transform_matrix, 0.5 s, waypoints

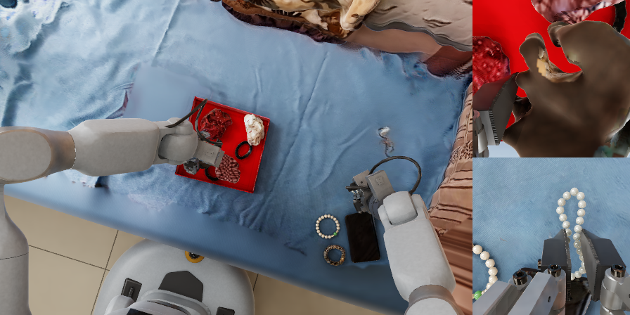R 478 -416 71, 9 8 -99, 67 -74 0, 13. L 456 44 75, -1 -14 -99, -100 5 0, 75. Camera 404 -70 1315, 6 2 -100, 29 -96 0
right matrix: 0.737 0.670 0.090 0.478 0.665 -0.743 0.082 -0.416 0.122 -0.001 -0.993 0.071; gripper: 0.013
left matrix: -0.051 -0.999 -0.011 0.456 -0.988 0.052 -0.144 0.044 0.144 0.004 -0.990 0.075; gripper: 0.075

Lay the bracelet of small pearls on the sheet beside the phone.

right matrix: 0.735 0.671 0.094 0.479 0.666 -0.741 0.084 -0.424 0.126 0.001 -0.992 0.036; gripper: 0.033
left matrix: -0.048 -0.999 -0.007 0.456 -0.989 0.048 -0.142 0.045 0.142 0.000 -0.990 0.038; gripper: 0.091
